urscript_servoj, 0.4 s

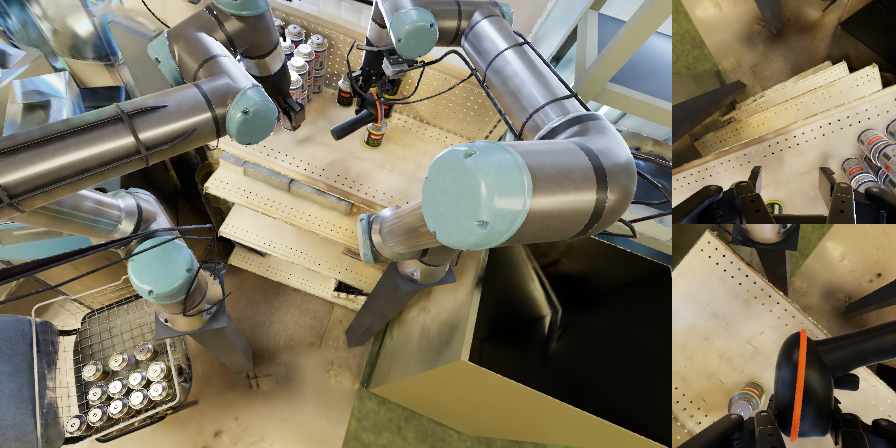R joints 86 -110 117 -96 -90 -10, 351 -199 261, 0 1 -100, -10 99 1, 44. L joints 25 -115 120 -111 -89 -6, 287 21 294, 14 -24 -96, 85 53 -1, 57. Camera -298 107 876, 45 -20 -87, -22 -97 11
servoj([1.4985, -1.9223, 2.0333, -1.6778, -1.5714, -0.1772]) # right
rq_move(128) # right
servoj([0.4442, -2.0107, 2.0978, -1.9395, -1.5511, -0.1131]) # left
rq_move(89) # left

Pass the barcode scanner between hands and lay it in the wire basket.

servoj([1.7050, -1.8262, 1.8436, -1.5841, -1.5712, -0.1281]) # right
rq_move(197) # right
servoj([0.3147, -1.9768, 1.9698, -1.9053, -1.5169, -0.1598]) # left
rq_move(90) # left
